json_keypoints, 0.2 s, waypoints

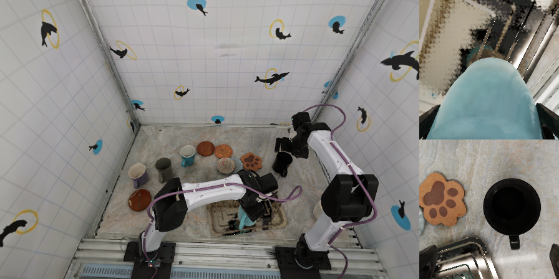R 401 -287 180, 32 4 -95, -18 -98 -10, 96. L 154 -99 110, 3 -18 -98, -83 -55 7, 78. Camera -124 46 864, 66 3 -75, 4 -100 -1
{"right": {"points": [362.4, -291.5, 293.5, 411.5, -230.6, 185.7, 390.1, -343.8, 174.1]}, "left": {"points": [150.1, -77.7, 228.3, 113.6, -125.8, 113.7, 194.8, -71.9, 106.9]}}

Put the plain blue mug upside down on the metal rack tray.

{"right": {"points": [362.6, -297.8, 280.2, 401.5, -246.6, 163.5, 379.6, -360.3, 163.8]}, "left": {"points": [147.6, -78.5, 207.3, 131.5, -115.3, 90.6, 179.7, -84.6, 88.3]}}
